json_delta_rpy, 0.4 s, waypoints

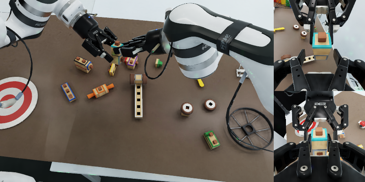R 459 117 306, 12 88 -45, 86 -32 -39, 32. L 454 132 273, -47 -76 -45, -87 30 39, 69. Camera -7 8 859, 49 6 -87, 10 -99 -1

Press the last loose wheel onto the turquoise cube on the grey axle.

{"right": {"position": {"x": -0.1, "y": -0.1, "z": 0.3}, "grip": 0.00}, "left": {"position": {"x": -1.1, "y": -0.4, "z": 0.5}, "rotation": {"roll": -1.1, "pitch": -0.6, "yaw": 0.1}, "grip": 0.78}}
